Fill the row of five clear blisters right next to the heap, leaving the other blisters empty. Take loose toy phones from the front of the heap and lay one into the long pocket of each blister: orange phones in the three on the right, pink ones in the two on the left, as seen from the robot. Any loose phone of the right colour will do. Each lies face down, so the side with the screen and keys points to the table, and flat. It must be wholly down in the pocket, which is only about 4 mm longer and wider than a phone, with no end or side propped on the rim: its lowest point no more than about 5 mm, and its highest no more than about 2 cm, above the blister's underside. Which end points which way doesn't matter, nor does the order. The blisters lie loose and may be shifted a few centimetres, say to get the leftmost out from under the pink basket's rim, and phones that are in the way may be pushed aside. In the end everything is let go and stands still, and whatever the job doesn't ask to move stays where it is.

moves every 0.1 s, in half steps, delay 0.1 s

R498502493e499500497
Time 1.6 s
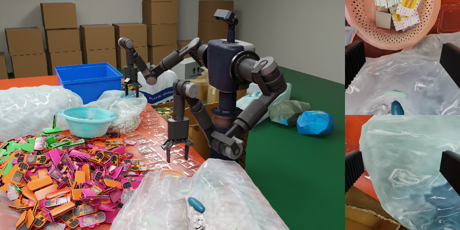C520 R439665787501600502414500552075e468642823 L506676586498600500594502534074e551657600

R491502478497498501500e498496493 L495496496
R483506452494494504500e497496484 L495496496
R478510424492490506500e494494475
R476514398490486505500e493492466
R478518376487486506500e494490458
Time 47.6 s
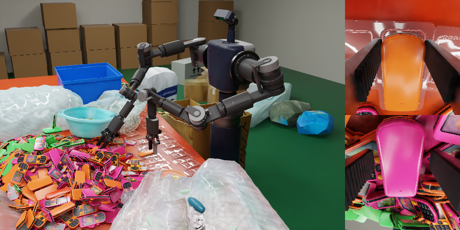C520 R399707689441576473544502410058e462606785 L475712686500600499551499414044e534648636

hold
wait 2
R500500500500502500493 L500500500500500500519
R500500500500502500493 L500500500500500500519
R500500500500500500485 L500500500500500500516
R500500500500500500485
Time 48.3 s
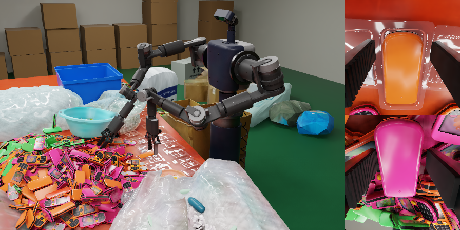C520 R400707689441576473544502410047e462606784 L475712686500600499551499414060e534648636

R500500500500500500485
R500500500500500500485
R499500502500500500493
R500500500500500500493
R504490501500500500493 L500488500
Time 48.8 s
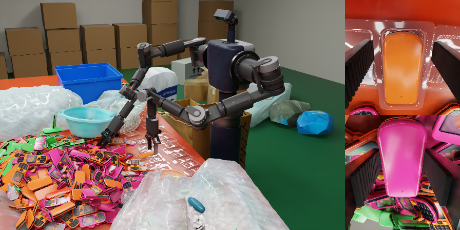C520 R400707689441576473544502410044e461605784 L475712686500600499551499414060e533647636

R508478503 L500478500
R508474503 L497474501
R505474504 L497472501
R505474504 L499472502
R507472505 L499472502
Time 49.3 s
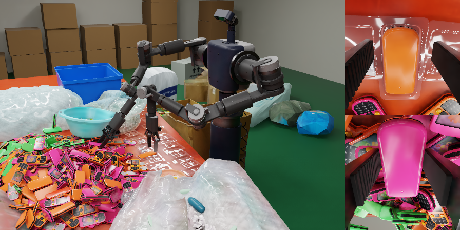C520 R401702690441576473544503410044e461602786 L474707685500600499551499414060e532645635

R507472505 L498472499e488482487
R507474505 L497472501e486480485
R504484501 L497484497
R500494500 L498494499
hold
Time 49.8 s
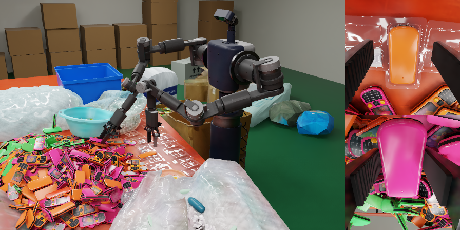C520 R403697690441576473544503410044e460599788 L474701686500600500551500414060e530642632

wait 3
L490498481506486500500e503506484
L463496436518450496500e509512450
L434492373533412490500e517516410
L422490318543388487500e529520381
L428488288544382488500e540518374
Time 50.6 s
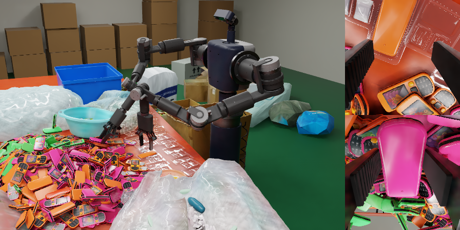C520 R403697690441576473544503410044e460599788 L462699664500598520589509456060e533644620

L448488297538398488500e541514389
L473492359524436492500e529506430
L491498435510474497500e513502469
L498500487
hold
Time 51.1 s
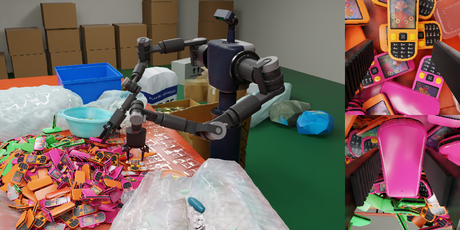C520 R403697690441576473544503410044e460598786 L456698634491593535600507507060e539646603

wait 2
R532486482499500496490e504492489
R606456446499502485490e510476465
R664430424501500479490e519464447
R644436434501496485490e517470453
R566468468499496496490e507484479
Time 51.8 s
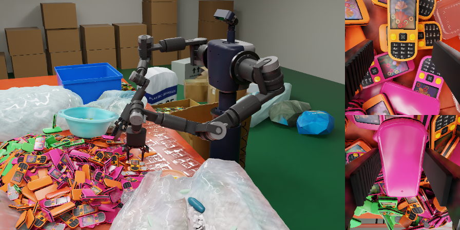C520 R429686680450583474543498410044e462594781 L456698634491593535600507507060e539646603

R516492491
hold
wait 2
R529514485502498494490e508512484
R608548447504498482490e529542440
R704580408507496468490e559574393
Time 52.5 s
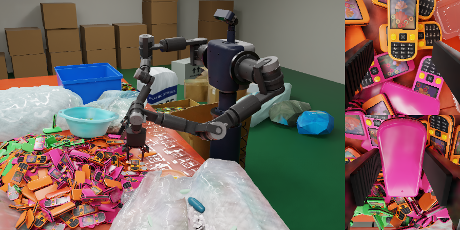C520 R438689676454585476543497410044e467597773 L456698634491593535600507507060e539646603

R771588394508492458490e587586374
R771568411508492458490e593578386
R693538445507494473490e571550425
R589514476502498488490e535522466
R524504493
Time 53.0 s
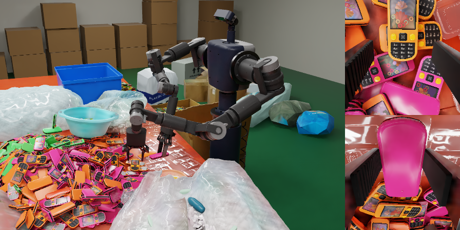C520 R490703658480596480545491411044e481611753 L456698634491593535600507507060e539646603

hold
hold
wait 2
R494506498 L499508504
R491510497502498501490 L498516506
R489512496e511532498 L499522508
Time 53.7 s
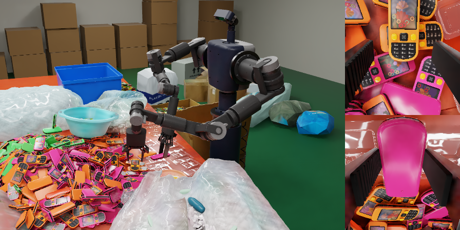C520 R488704658479596480546492412044e482612752 L455699635490593536599507508060e539646603

R494512494 L499522508501498498500
R497508497 L501514504
R494506498 L501510504
R492508497e511526500 L500514506
R494508498e513530500 L500514506
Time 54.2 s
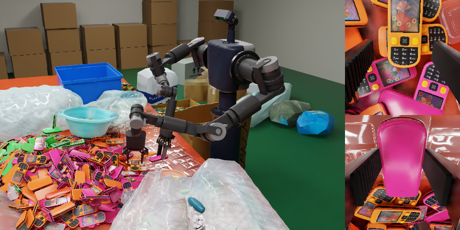C520 R485706656479596480546492412044e484617752 L454702636490593536599507509060e540648604

R501510498 L500512506
R495506496503500499490 L501512504
R492506497 L501512504
R503508497 L501512503
R501506498 L499510502
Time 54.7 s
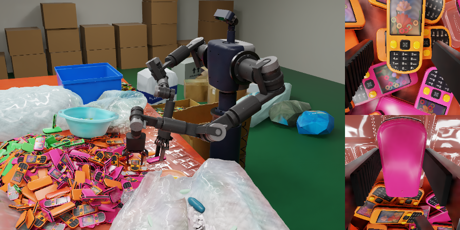C520 R484707656479596481546492411044e486622752 L454705638490593537599507509060e540649605

R499504497 L499508504
R499506497 L501508504
R500506500 L501508503
R500504500 L499508502
R498504499 L501508503
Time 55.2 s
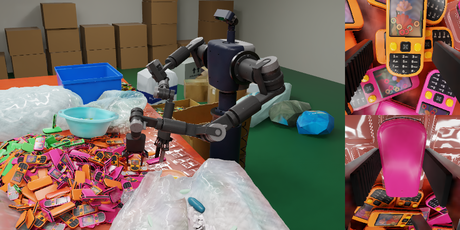C520 R483709656480596481546492411044e487625752 L454706638490593537599507509062e540649606

L501506503
R500504500 L502508501
Re508514501 L502508501
R500504500e508516501 L502508501
R500500500 L500500500500500500500
